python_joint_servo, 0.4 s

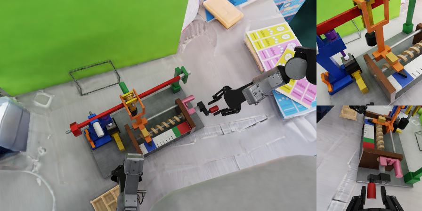R joints 50 57 -100 -64 31 -48 40, 341 -202 75, 1 83 -56, 95 16 26, 29. L joints -4 46 81 -111 -41 7 59, 270 114 50, 75 -12 -65, -32 -93 -20, 0. Camera 117 64 928, 32 -11 -94, -32 -95 0
right.servo_j([0.873, 1.003, -1.749, -1.124, 0.540, -0.830, 0.700])
right.gripper.move(0.029)
left.servo_j([-0.066, 0.800, 1.412, -1.933, -0.708, 0.120, 1.027])
left.gripper.move(0.000)

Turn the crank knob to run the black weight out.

right.servo_j([0.869, 1.003, -1.749, -1.126, 0.534, -0.829, 0.692])
right.gripper.move(0.020)
